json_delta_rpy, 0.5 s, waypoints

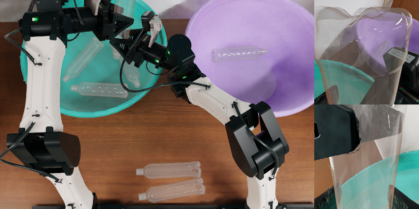R 462 147 296, 42 90 10, 83 -34 -44, 49. L 487 126 354, 44 -79 -42, -82 -55 17, 49. Camera 19 34 900, 37 1 -93, -1 -100 -2

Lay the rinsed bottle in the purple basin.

{"right": {"rotation": {"roll": 0.3, "pitch": 0.4, "yaw": 0.1}, "grip": 0.07}, "left": {"position": {"x": -0.2, "y": -0.5, "z": 0.1}, "rotation": {"roll": -0.2, "pitch": 0.1, "yaw": -0.3}, "grip": 0.73}}
